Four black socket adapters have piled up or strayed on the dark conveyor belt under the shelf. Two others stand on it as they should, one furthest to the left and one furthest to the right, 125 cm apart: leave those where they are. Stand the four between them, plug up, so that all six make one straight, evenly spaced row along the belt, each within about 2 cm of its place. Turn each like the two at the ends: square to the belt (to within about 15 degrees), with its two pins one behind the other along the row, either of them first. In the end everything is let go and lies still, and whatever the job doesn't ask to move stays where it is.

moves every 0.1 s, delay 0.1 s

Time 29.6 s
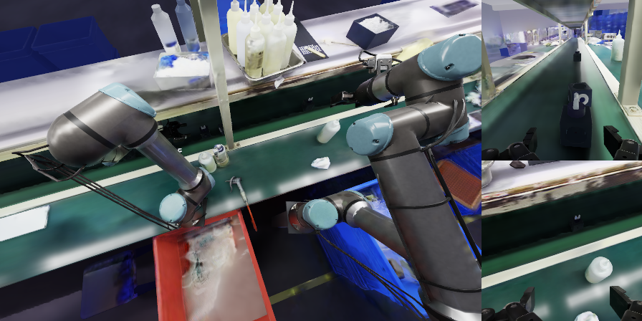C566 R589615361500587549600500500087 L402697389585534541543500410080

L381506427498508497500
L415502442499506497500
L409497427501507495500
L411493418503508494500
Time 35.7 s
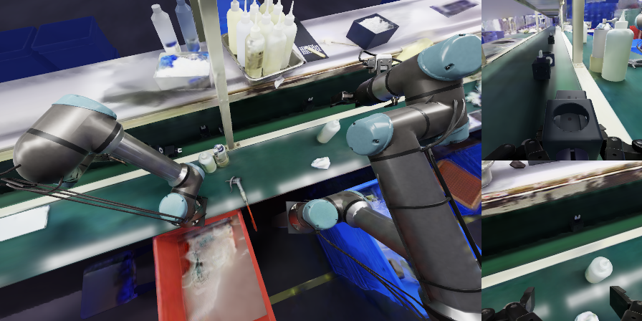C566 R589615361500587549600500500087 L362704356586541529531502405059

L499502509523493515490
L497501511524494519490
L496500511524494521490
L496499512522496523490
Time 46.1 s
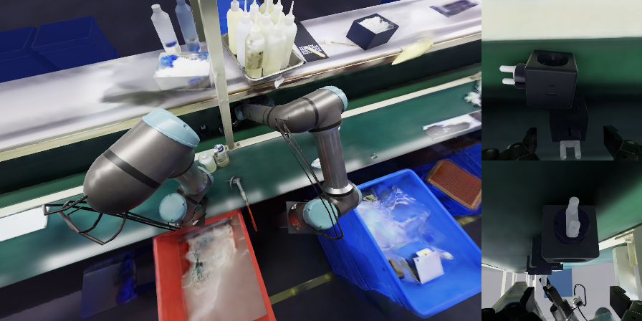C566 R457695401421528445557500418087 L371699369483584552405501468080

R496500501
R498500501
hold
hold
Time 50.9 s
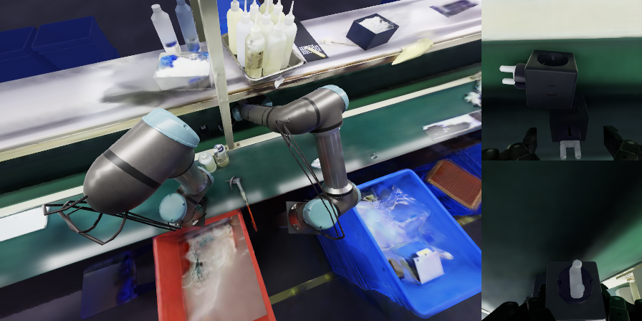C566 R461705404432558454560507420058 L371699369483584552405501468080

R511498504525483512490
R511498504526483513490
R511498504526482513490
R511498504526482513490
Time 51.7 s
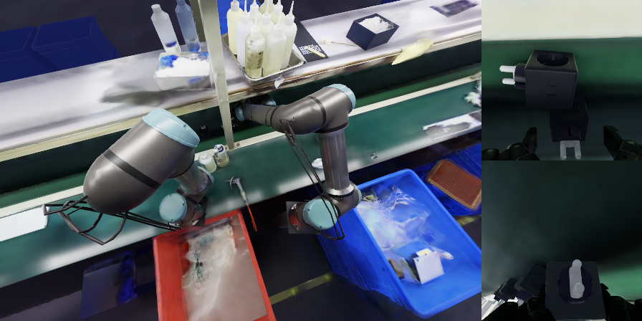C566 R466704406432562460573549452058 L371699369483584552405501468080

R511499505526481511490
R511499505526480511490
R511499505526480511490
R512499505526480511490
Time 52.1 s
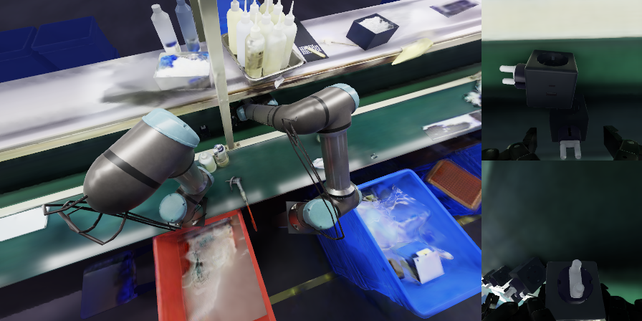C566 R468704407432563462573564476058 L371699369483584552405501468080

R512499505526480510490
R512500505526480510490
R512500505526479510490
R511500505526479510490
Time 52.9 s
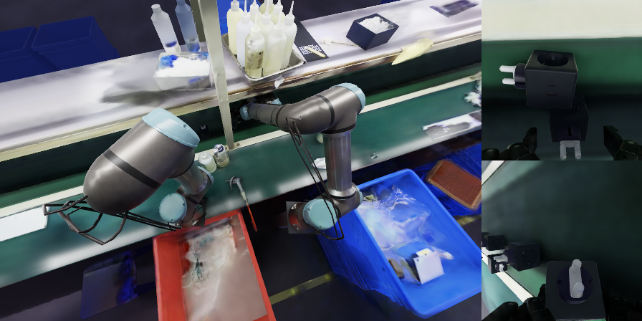C566 R474704409433566467559575530058 L371699369483584552405501468080

R512500505526478509490
R512500506526478509490
R512501506526478508490
R512501506526478508490
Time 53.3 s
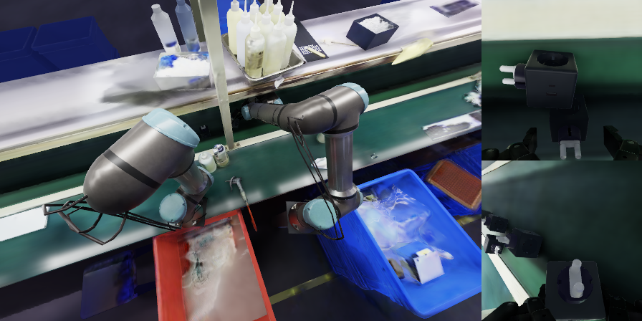C566 R477704410433568469546570555058 L371699369483584552405501468080

R512501506526478508490
R512501506525478508490
R512500506525478508490
R511500505525477508490
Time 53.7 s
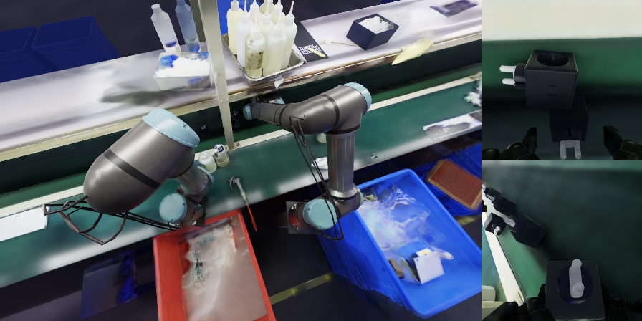C566 R480704411434569472529559575058 L371699369483584552405501468080

R511500505525477508490
R511501505525477508490
R512501506525477508490
R512501506525477508490
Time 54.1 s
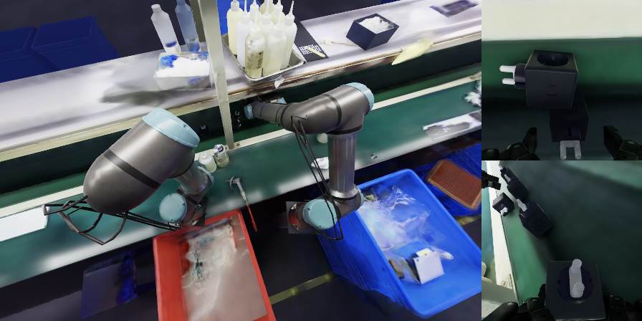C566 R482704412434570473510543590058 L371699369483584552405501468080

R512501506525477508490
R512501506525477507490
R512501506525477507490
R512501505525477507490
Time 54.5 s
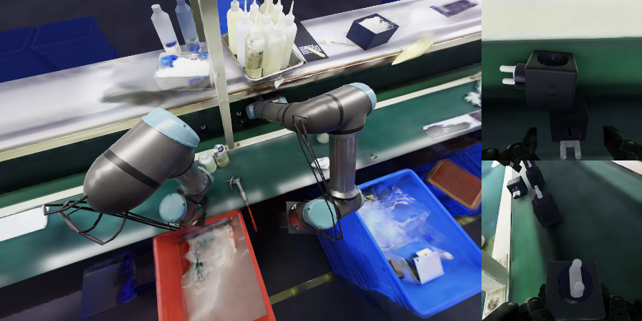C566 R485705414434571475489524597058 L371699369483584552405501468080

R511505505523479504490
R510509505521481500490
R507515504517486495490
R505519503513491490490
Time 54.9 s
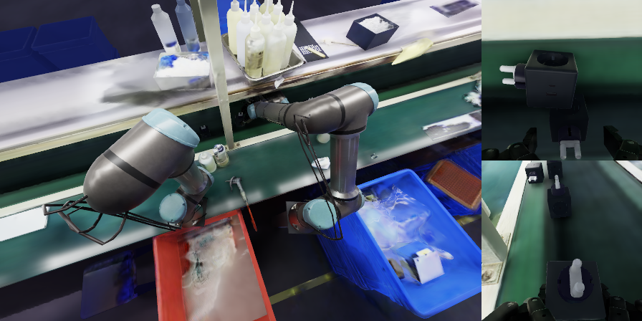C566 R488706415436574478473505596058 L371699369483584552405501468080

R503518501509495489490
R502516501506497490490
R501511501504498493522
R500508501503499495521
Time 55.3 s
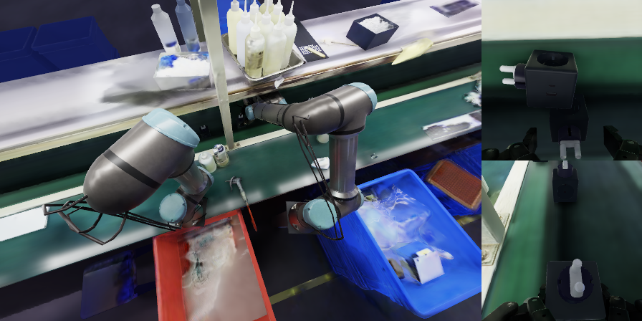C566 R489710415443580480469501595058 L371699369483584552405501468080

R500504500502499497521
R499503500501500498521
R497496499499500503516
R494490498498500507500
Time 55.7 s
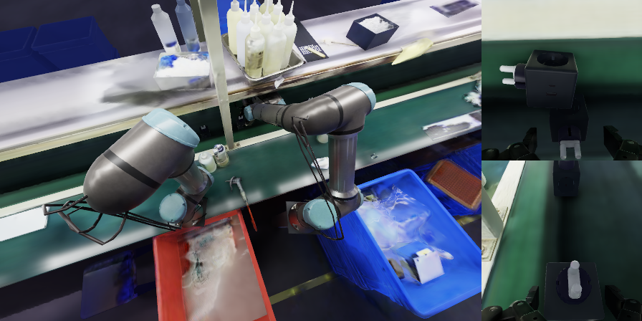C566 R489711415445582481468500595079 L371699369483584552405501468080

R491484498497500510500
R492484498497500510500
R492482498497500511500
R491481498496500512500
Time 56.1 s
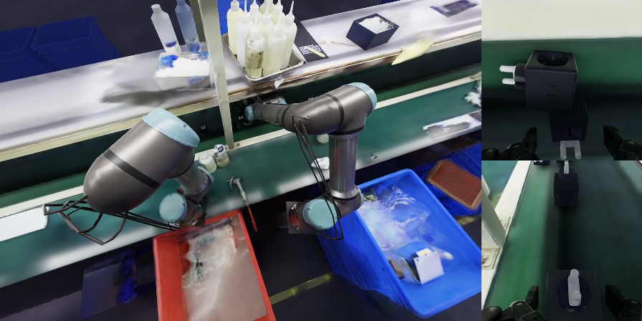C566 R487708414439577479468501595080 L371699369483584552405501468080

R490479498496500513500
R491482498496500511500
R491482498496500512500
R491481498496500512500
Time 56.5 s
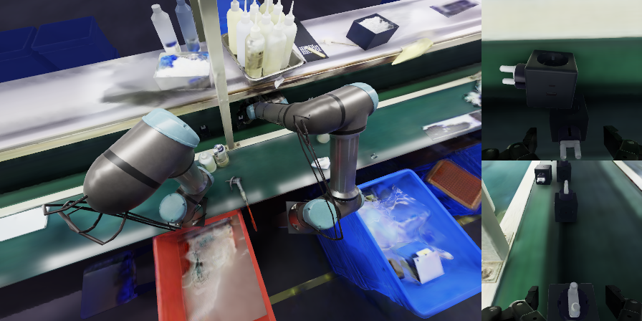C566 R484703414432570477468501595080 L371699369483584552405501468080

R490480498496500513500
R491482499497500511500
R494487499498500508500
R496492500499500505500
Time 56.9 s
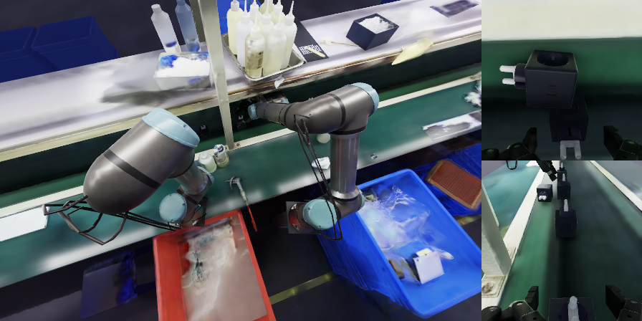C566 R482698413426562475468501595080 L371699369483584552405501468080

R498496500499500503500
hold
hold
hold
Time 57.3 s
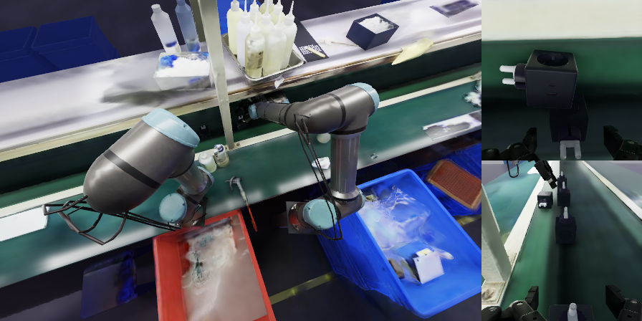C566 R482697413424560474468500595080 L371699369483584552405501468080

hold
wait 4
R508500498498502499500
R530498492493506497500
R563496480484513494500
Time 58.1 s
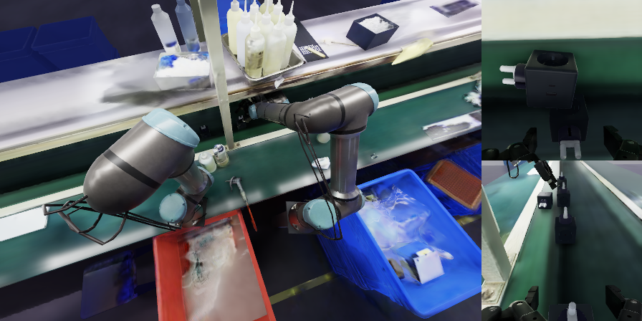C566 R483697413424560474469502595080 L371699369483584552405501468080

R600493462473522491500
R633491439462530489500
R612492445468526491500
R625491422460531490500
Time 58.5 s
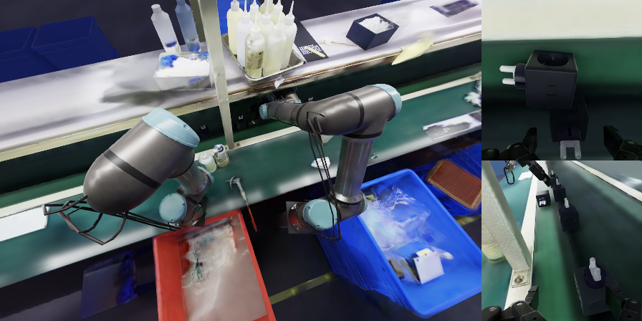C566 R507696404424560475488525596080 L371699369483584552405501468080

R590494437470523493500
R604493410462529492500
R577495428471523495500
R590494398461530494500
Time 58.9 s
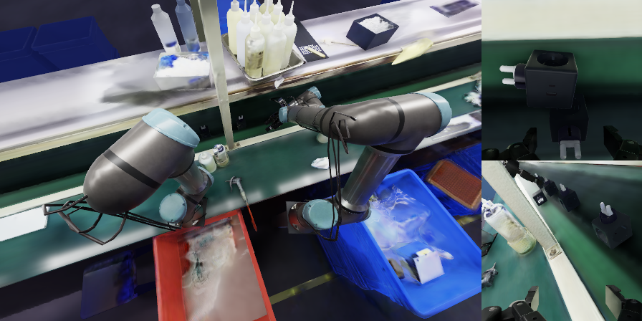C566 R532694387423558475511551585080 L371699369483584552405501468080

R567495418470523496500
R574495388461529496500
R553496412470522498500
R554497385461528499500
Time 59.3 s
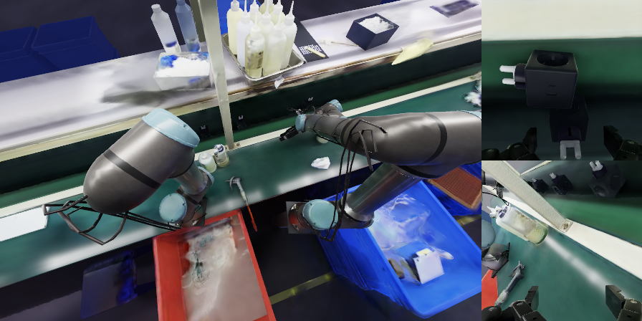C566 R550693365420554476530572563080 L371699369483584552405501468080

R547498367456532500500
R535499389464526500500
R526499381461528501500
R515500386463526503500
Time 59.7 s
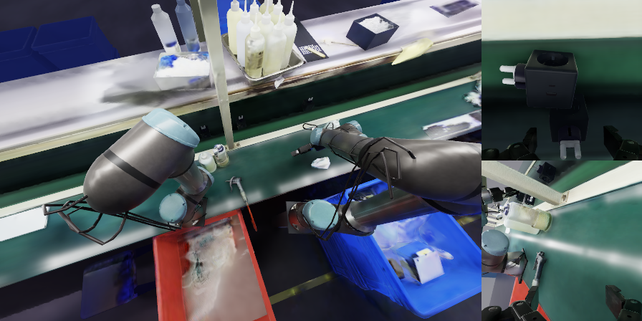C566 R562693338415548479541587529080 L371699369483584552405501468080

R507501393465524504500
R501501414471520504500
R498501441480513503500
R497501465488508502500
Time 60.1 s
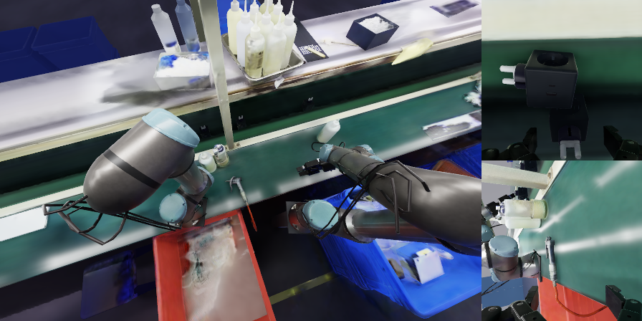C566 R564693315410540484541591496080 L371699369483584552405501468080

R498500481494504501500
R499500490497502500500
R499500495
R499500497
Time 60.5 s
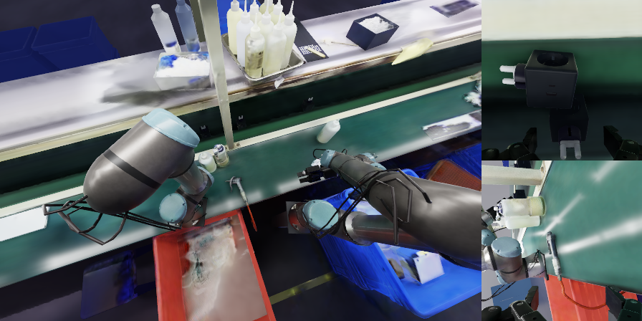C566 R564693310409539485540591490080 L371699369483584552405501468080

R500500498
hold
hold
hold
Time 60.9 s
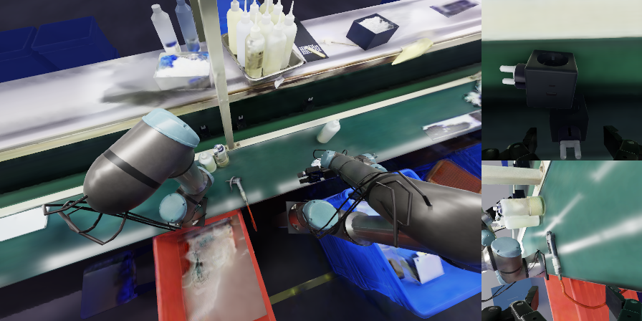C566 R564693310409539485541591490080 L371699369483584552405501468080

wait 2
L503497498500492501500
L506494496500484501500
L508491494500477502500
L510489492501472502500
L511488491502470501500
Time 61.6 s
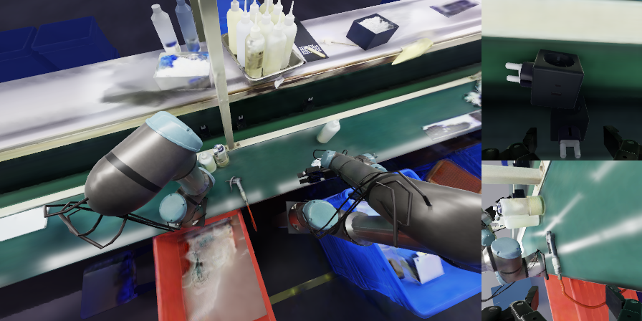C566 R564693310409539485541591490080 L373697368476584549410500456080

L512487489503469501500
L513488488505468501500
L513489487505468501500
L514490487506468501500
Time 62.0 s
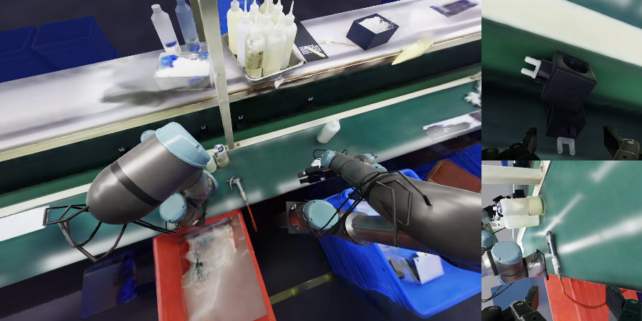C566 R564693310409539485541591490080 L376695365463583543425500434080

L514491486506468501500
L514492485507468501500
L515493484507468502500
L515494484506468502500
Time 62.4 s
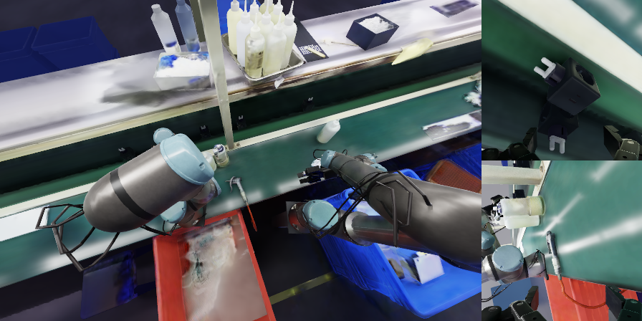C566 R564693310409539485541591490080 L379693362452580535445504417080

L515496483506468503500
L515497484505469505500
L516498484505469506500
L517498485504470509500
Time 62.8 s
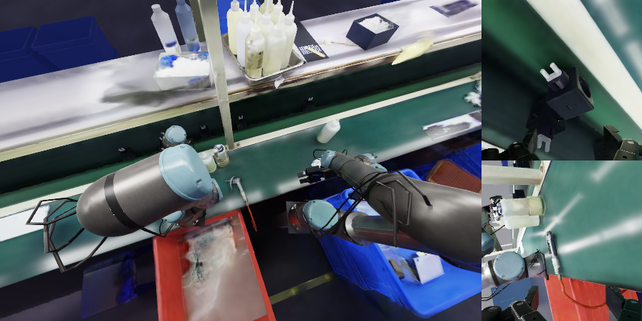C566 R564693310409539485541591490080 L383692358442578524469506405080

L517498486503470511500
L518499491501471514500
L518499495500472516500
L516500501498476517500
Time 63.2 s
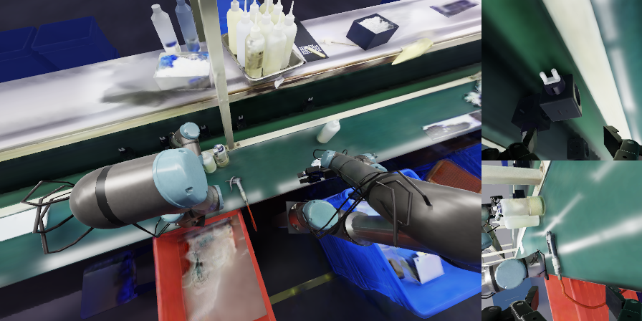C566 R564693310409539485541591490080 L387692355431572509493506400080

L514502506497479516500
L511502508497484514500
L507504509497487510500
L504505510497489507500
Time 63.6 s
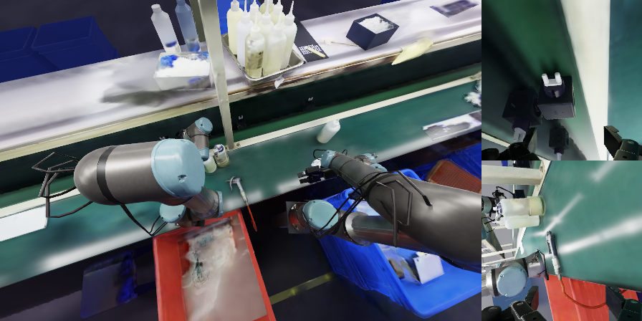C566 R564693310409539485541591490080 L390693356423563495510503401080

L502506509498490505500
L501506509498492504500
L500506508498493502500
L499506507499494501500
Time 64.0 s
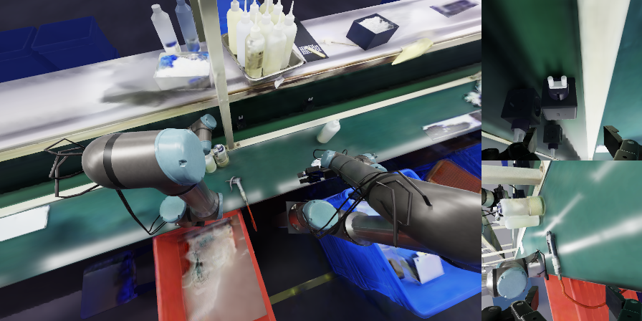C566 R564693310409539485541591490080 L390694358421560487517502402080

L498506506499494500500
L498505505499494500500
L497505505499495500500
L497505504500495500500
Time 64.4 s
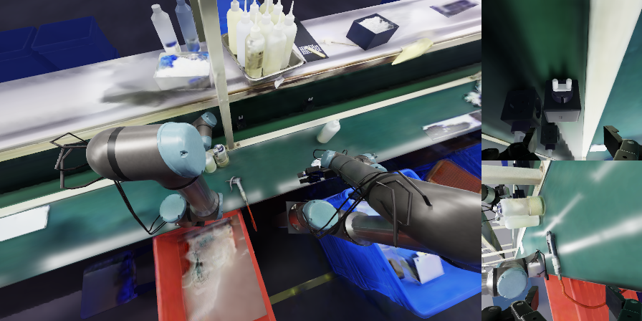C566 R564693310409539485541591490080 L390696359421559483522501402080

L498504503500496500500
L498504503500496499500
L498504503500497499500
L498504503500497499500
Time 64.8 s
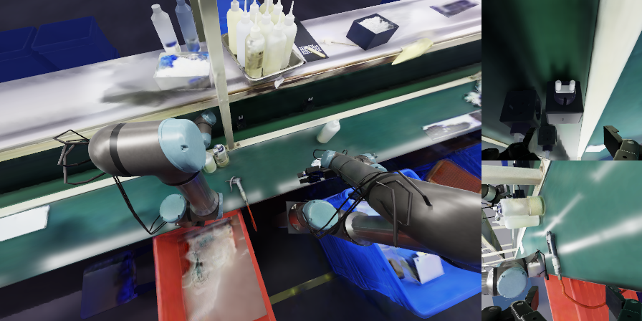C566 R564693310409539485541591490080 L389696360422560480525501403080

L498503502500497499500
L498503502500497499500
L498503502500497499500
L498503502500497499500
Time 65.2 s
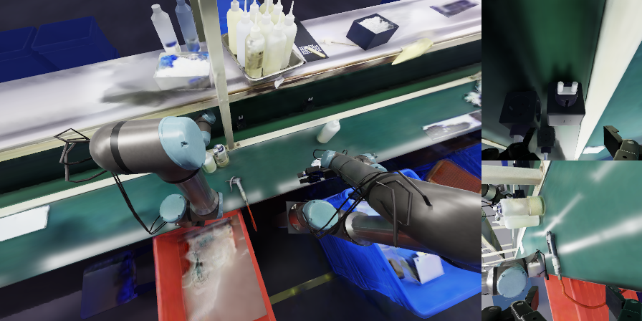C566 R564693310409539485541591490080 L389697361423560479527501404080

L498503502500497499500
L498503502500497499500
L498504502500497499500
L497504502500497499500
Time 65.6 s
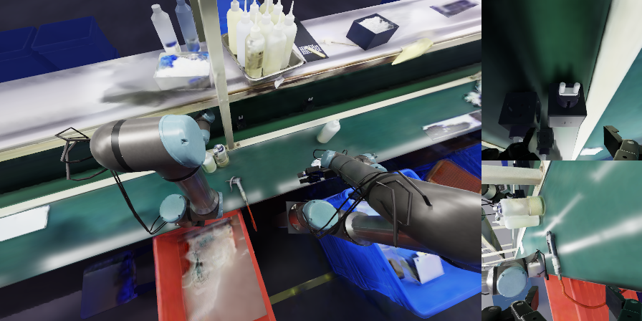C566 R564693310409539485541591490080 L389698361424561477530500404080

L498503502
L498502502
hold
hold
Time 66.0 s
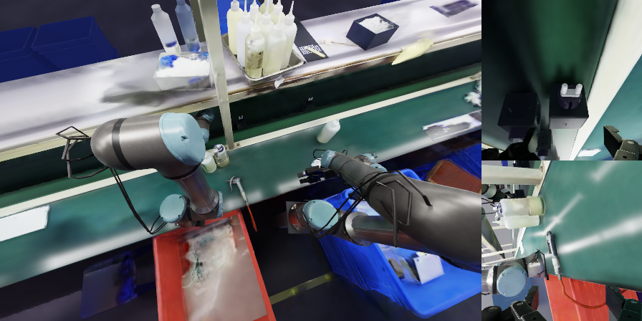C566 R564693310409539485541591490080 L388698361425561475531500405080

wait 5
L497505499501500496500
L494510497503500493500
L491515497504500489500
L489517496504500488500
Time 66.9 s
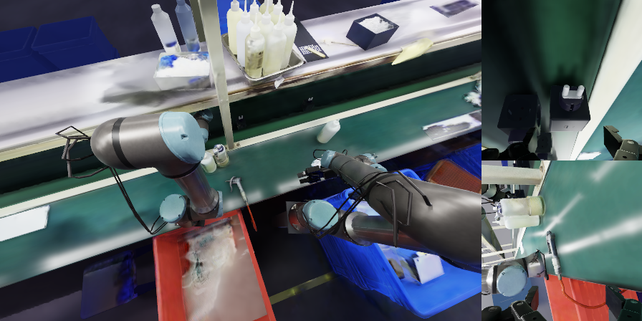C566 R564693310409539485541591490080 L387700361427564476532500405080

L487518496504500487500
L486518495504501487500
L486518495504501487500
L486518495505501487500
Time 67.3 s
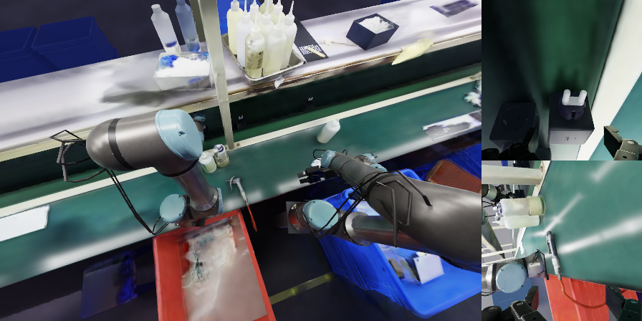C566 R564693310409539485541591490080 L384705360435573478532500405080

L486518495505500487500
L486518495505500487500
L490514497503500490500
L492510497502500494500
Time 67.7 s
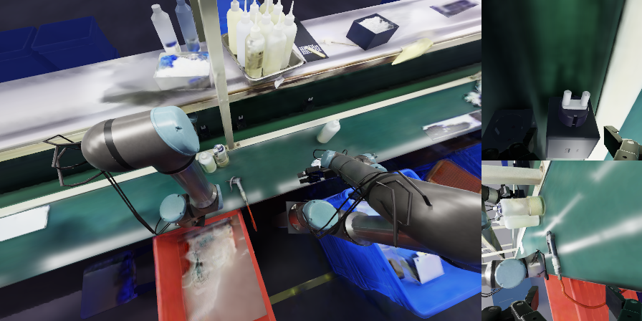C566 R564693310409539485541591490080 L381709359443580481532500405080

L494507498501501496500
L496504499501501498460
L498503499500501499460
L499502499500500500460
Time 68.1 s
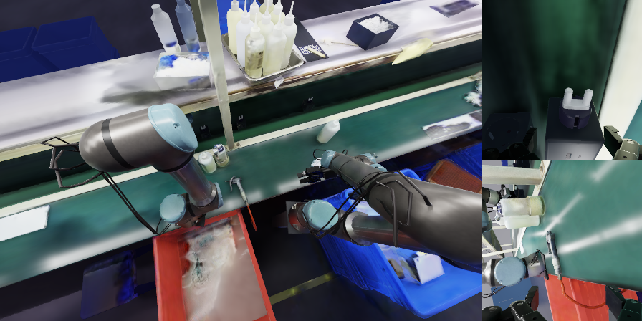C566 R564693310409539485541591490080 L379711359446582482532500405080

hold
L500501499500500500460
L500501499500500500460
L499495498499500504460
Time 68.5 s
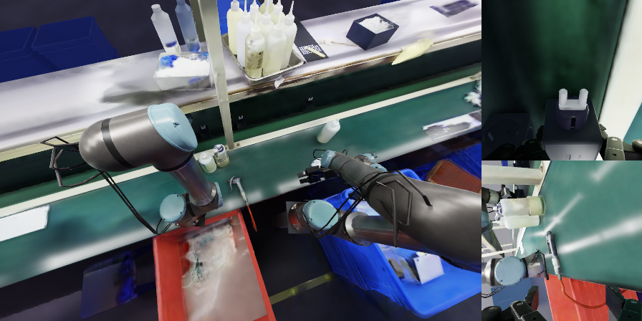C566 R564693310409539485541591490080 L379711359446582482532501405059

L498489498497500507460
L496483497496500511490
L496482499496500510490
L496481498496499512490
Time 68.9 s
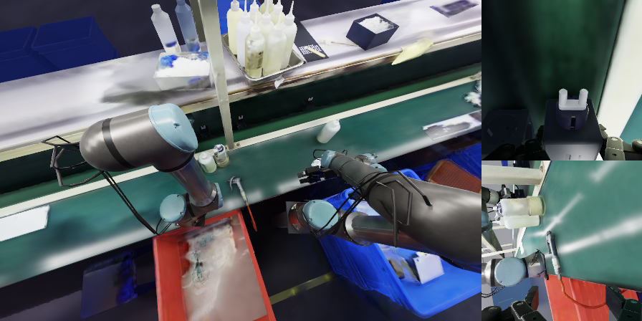C566 R564693310409539485541591490080 L379709358441578480532500405059

L496481497496498512490
L497482493495496514490
L498482490494494516490
L498482489494493518490
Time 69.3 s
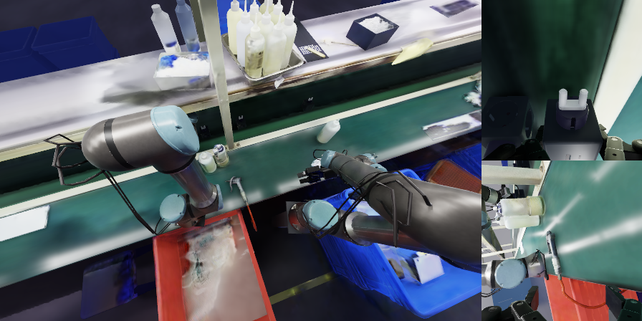C566 R564693310409539485541591490080 L378704357434571476534500406059

L499481488494492519490
L499485492496494515490
L500489495497496511490
L500494498499498506490
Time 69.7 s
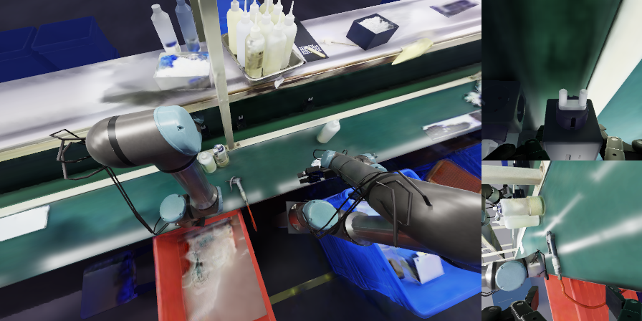C566 R564693310409539485541591490080 L377701354427560468540500408059

L500496499499499503490
L500498500
hold
hold
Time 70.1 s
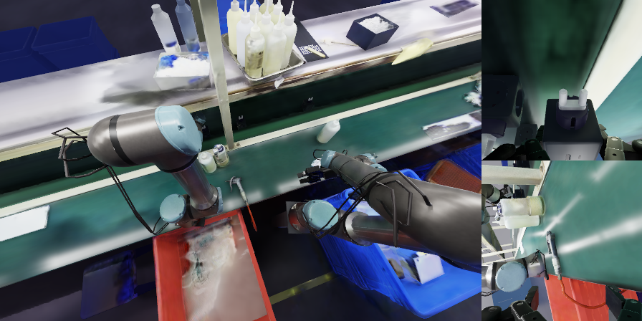C566 R564693310409539485541591490080 L377700354425558467541501409059

hold
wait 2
L504493501504501502490
L515475501513504508490
L530449500527508516490
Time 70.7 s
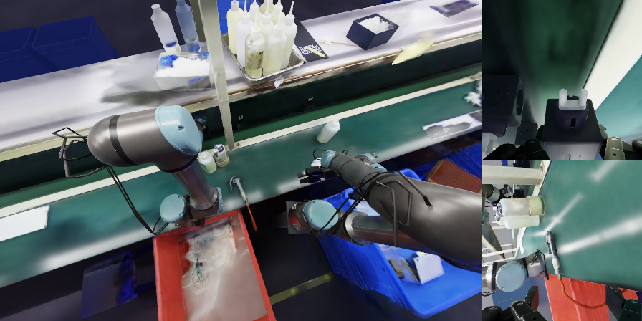C566 R564693310409539485541591490080 L378699354425557468540502408059

L547421493544511522490
L561399482560513525490
L568387465573515524490
L554411467560512517490
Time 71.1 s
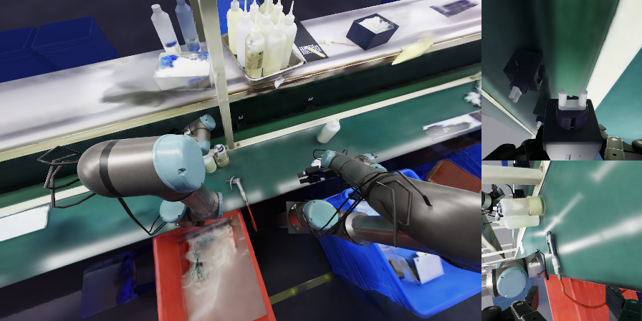C566 R564693310409539485541591490080 L390679353412548496527543414059

L550415453564512512490
L541426445563512506490
L534435441560511503490
L524449448550509500490
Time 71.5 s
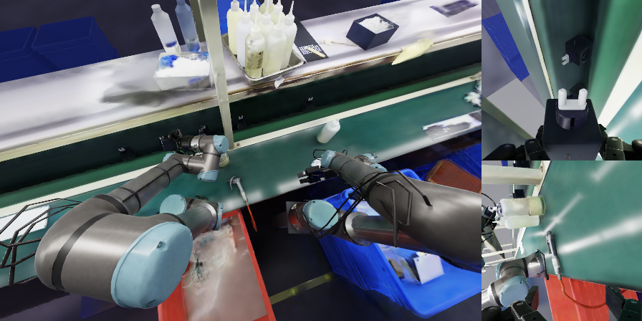C566 R564693310409539485541591490080 L402658342409531528512584446059

L514467462535507499490
L507481476521504499490
L503491487511502499490
L501496493505501499490
